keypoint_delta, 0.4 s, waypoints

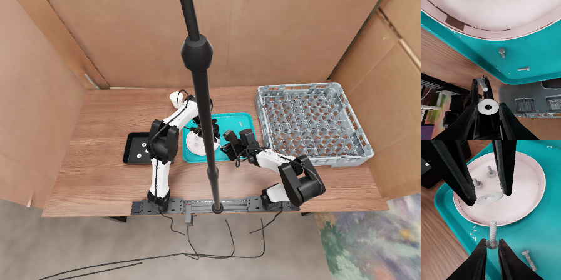R 49 907 454, -69 61 38, 62 23 75, 10. L 17 865 486, 53 80 -30, 47 2 88, 20. Camera 989, -1 87 49, 100 2 0

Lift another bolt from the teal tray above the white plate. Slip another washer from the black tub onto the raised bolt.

R499498501503499507490496491 L502500500495498489505499509
